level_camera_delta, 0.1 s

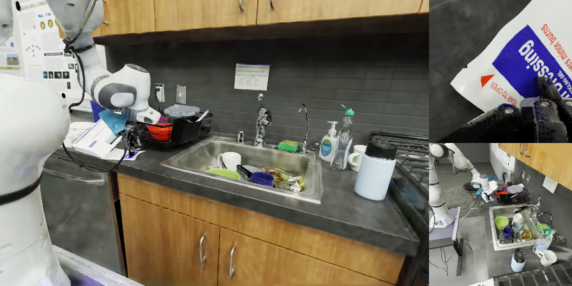R -326 300 790, -24 94 24, -66 -34 67, 0. Camera 465, 1 30 95, 100 -3 0

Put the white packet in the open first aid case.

R502507499500500500501
